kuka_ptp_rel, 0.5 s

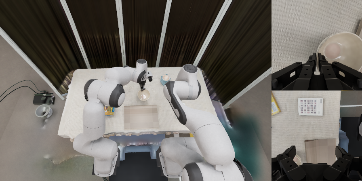R joints 1 -42 0 -153 0 113 46, 333 -247 325, 2 1 -100, -100 0 -2, 85. L joints -13 30 -14 -109 2 132 1, 538 -27 98, -13 -4 -99, -95 -30 14, 6. Camera -141 14 1206, 51 1 -86, 2 -100 0

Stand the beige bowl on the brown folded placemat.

L: PTP_REL {A1 0.20, A2 -1.12, A3 -0.24, A4 0.10, A5 -0.29, A6 -1.21, A7 0.11}
L: GRIP(0.0)
